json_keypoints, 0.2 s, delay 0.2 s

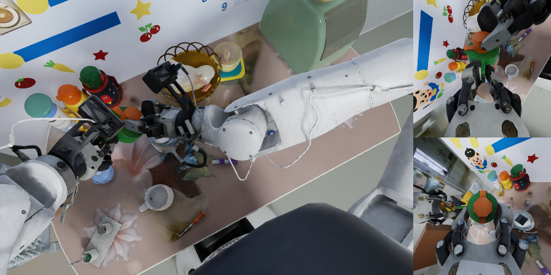R 452 11 394, 69 66 -30, 38 -68 -62, 59. L 439 82 401, 40 -51 -76, -92 -25 -31, 9. Camera 213 -20 914, 22 -14 -97, -54 -84 0
{"right": {"points": [369.5, -68.2, 429.8, 436.8, 38.1, 418.2, 466.9, -15.8, 368.8]}, "left": {"points": [391.0, 143.2, 492.3, 425.9, 78.2, 396.5, 452.0, 85.4, 405.4]}}

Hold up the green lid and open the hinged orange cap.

{"right": {"points": [374.5, -63.5, 428.0, 443.2, 40.3, 413.4, 470.7, -9.4, 368.5]}, "left": {"points": [391.0, 143.1, 492.2, 429.8, 79.2, 397.8, 448.1, 84.3, 404.0]}}
